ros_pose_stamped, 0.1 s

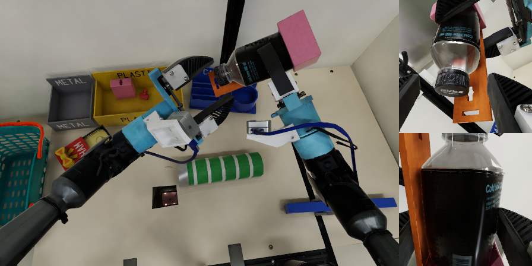R 398 -206 375, 89 33 31, -43 42 80, 75. L 383 -113 336, 46 -87 16, -54 -42 -73, 71. Camera 114 -36 706, 41 -7 -91, -13 -99 2
right_pose: {position: {x: 0.3982, y: -0.2064, z: 0.3751}, orientation: {x: 0.186, y: 0.556, z: 0.506, w: 0.632}}
right_gripper: {position: 0.0751}
left_pose: {position: {x: 0.3833, y: -0.1131, z: 0.3364}, orientation: {x: 0.375, y: -0.531, z: 0.754, w: 0.095}}
left_gripper: {position: 0.0707}

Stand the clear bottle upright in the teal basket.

right_pose: {position: {x: 0.3983, y: -0.2064, z: 0.3749}, orientation: {x: 0.186, y: 0.557, z: 0.506, w: 0.632}}
right_gripper: {position: 0.0356}
left_pose: {position: {x: 0.3905, y: -0.1208, z: 0.3347}, orientation: {x: 0.383, y: -0.530, z: 0.751, w: 0.095}}
